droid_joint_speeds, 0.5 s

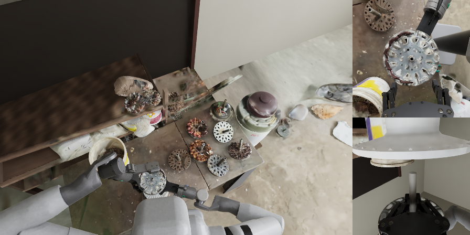R joints 10 48 -59 -123 -148 6 -7, 276 83 193, 34 94 -2, -94 34 1, 12. L joints -152 52 127 -128 -88 62 -41, 263 122 297, 4 -26 -97, -98 -17 1, 72. Camera 19 -29 1276, 50 -3 -87, -9 -100 -1

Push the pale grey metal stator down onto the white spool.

[0.04, 0.05, -0.03, -0.04, 0.00, -0.21, 0.03, 1.00, 0.15, -0.39, -0.10, 0.15, -0.31, 0.02, 0.26, 0.55]
